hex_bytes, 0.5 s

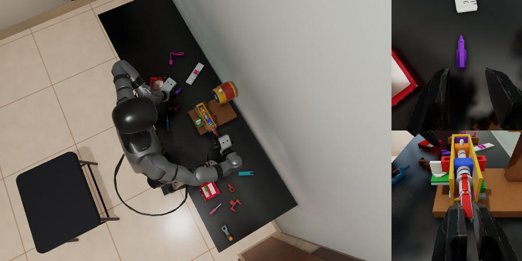R 95 1158 315, -45 31 84, 88 1 47, 10. L -119 1203 550, 42 76 49, 77 -2 -64, 36. Camera 1257, 0 96 28, 100 0 0

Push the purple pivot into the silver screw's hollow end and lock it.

800800800800800800FFF7FC7F67FA8008008008A9
